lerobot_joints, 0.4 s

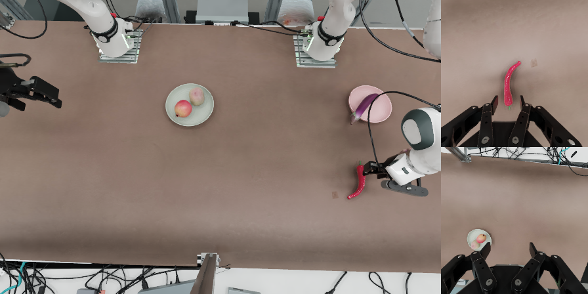R joints 14 6 -5 -87 2 91 4, 571 -427 442, -5 2 -100, 7 -100 -2, 89. L joints 3 34 6 -100 -6 132 24, 659 610 101, 1 -3 -100, -23 -97 3, 53. Camera 838 25 932, -32 0 -95, -2 100 0
{"right_j1.pos": 13.7, "right_j2.pos": 6.0, "right_j3.pos": -4.7, "right_j4.pos": -87.2, "right_j5.pos": 1.8, "right_j6.pos": 91.1, "right_j7.pos": 3.8, "right_grip.pos": 100, "left_j1.pos": 3.1, "left_j2.pos": 34.0, "left_j3.pos": 6.2, "left_j4.pos": -99.7, "left_j5.pos": -5.9, "left_j6.pos": 131.9, "left_j7.pos": 23.7, "left_grip.pos": 60}

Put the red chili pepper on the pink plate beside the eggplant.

{"right_j1.pos": 13.7, "right_j2.pos": 6.0, "right_j3.pos": -4.7, "right_j4.pos": -87.2, "right_j5.pos": 1.8, "right_j6.pos": 91.1, "right_j7.pos": 3.8, "right_grip.pos": 100, "left_j1.pos": 3.4, "left_j2.pos": 34.3, "left_j3.pos": 6.3, "left_j4.pos": -98.9, "left_j5.pos": -3.8, "left_j6.pos": 131.2, "left_j7.pos": 22.6, "left_grip.pos": 60}
